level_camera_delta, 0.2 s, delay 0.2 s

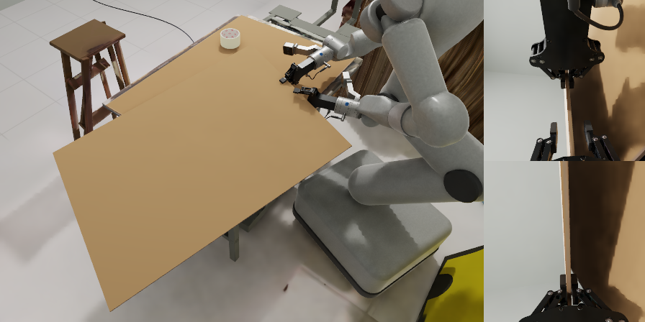R 147 831 1057, -80 17 -58, 11 98 14, 5. L 194 836 988, -91 5 41, 11 98 14, 35. Camera 913, 0 77 64, 100 0 0

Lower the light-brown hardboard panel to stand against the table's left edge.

R500500500500500500495 L494498503500499500501
